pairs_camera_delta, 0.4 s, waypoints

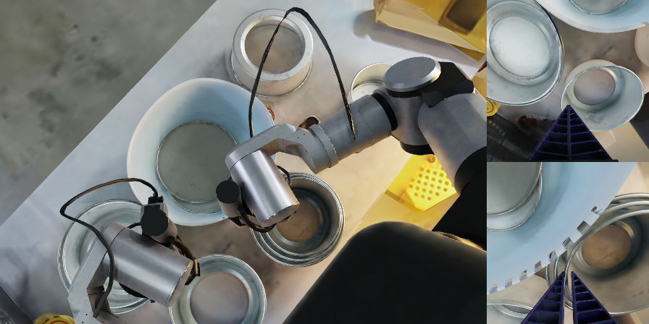R 42 120 1001, 3 26 96, 99 -15 1, 11. L -134 205 896, 0 23 97, 100 -9 2, 0. Camera 1087, 0 -23 -97

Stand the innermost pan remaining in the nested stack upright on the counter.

R: position x=+0 y=+1 z=+0 rotation rx=-0.1 ry=-0.2 rz=-0.3 grip=-11 | L: position x=+0 y=+0 z=+0 rotation rx=+0.0 ry=+0.0 rz=+0.1
